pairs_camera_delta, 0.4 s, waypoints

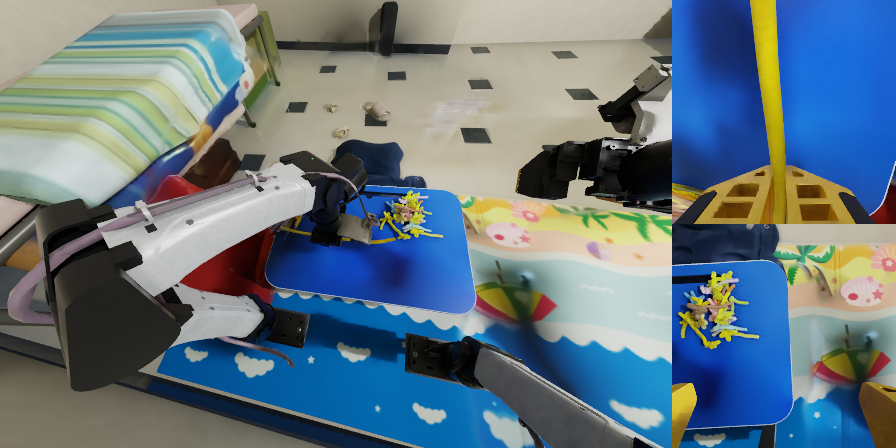R 341 -53 277, 16 0 99, 98 15 -16, 94. L -8 34 499, 10 43 90, -19 89 -41, 4. Camera 562, -8 -45 -89

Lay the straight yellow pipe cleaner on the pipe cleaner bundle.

R: position x=+0 y=+0 z=+0 | L: position x=-53 y=-109 z=+64 rotation rx=-4.2 ry=-14.2 rz=-26.3 grip=-4
